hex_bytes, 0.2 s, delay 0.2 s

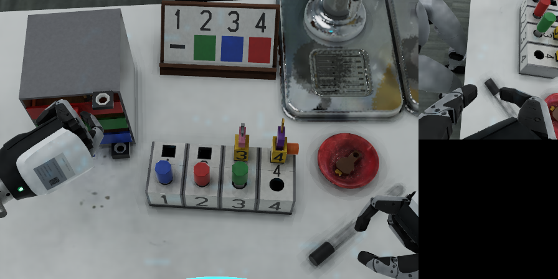R 186 712 233, -69 72 4, -4 -10 99, 27, tips 11 111 169, 7 159 176, -1 112 105, -22 117 102, -41 128 102. L -226 708 421, -4 56 83, 97 -18 17, 30, tips 13 110 163, 20 162 176, 17 111 102, 38 117 97, 57 126 94. Camera 843, -2 88 48, 100 3 0

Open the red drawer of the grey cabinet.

800800800800800800A7780080080080080080080080080080080080080080080081080082D7FB8077FE9B7800800800800800800800800800800800800800800800
